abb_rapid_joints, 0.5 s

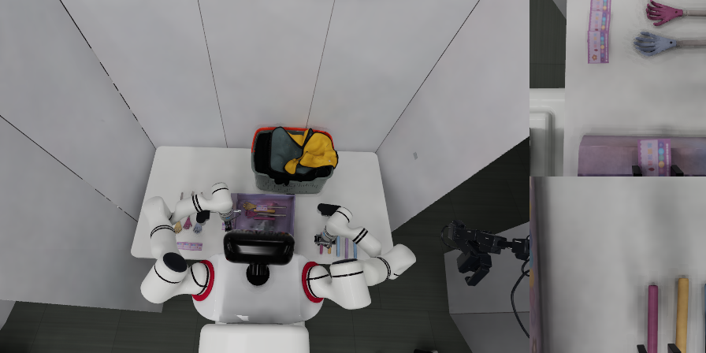R joints 16 84 -120 -112 -130 -92 233, 210 -270 59, 0 0 -100, -9 -100 0, 25. L joints -51 -95 126 98 120 98 20, 267 137 106, -1 1 -100, 100 1 -1, 33. Camera -104 -16 1292, 46 1 -89, 2 -100 0
T_ROB_R: MoveAbsJ [16.1,84.5,-119.7,-112.1,-130.5,-91.7,232.6], vmax, fine, tool0;
T_ROB_R: g_MoveTo 24.9;
T_ROB_L: MoveAbsJ [-50.6,-95.1,126.2,98.4,120.1,97.6,19.8], vmax, fine, tool0;
T_ROB_L: g_MoveTo 32.5;

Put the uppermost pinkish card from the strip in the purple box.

T_ROB_R: MoveAbsJ [13.3,87.0,-122.3,-108.4,-134.7,-88.2,232.5], vmax, fine, tool0;
T_ROB_R: g_MoveTo 25.2;
T_ROB_L: MoveAbsJ [-78.8,-114.0,122.2,50.5,119.7,86.8,32.2], vmax, fine, tool0;
T_ROB_L: g_MoveTo 22.1;
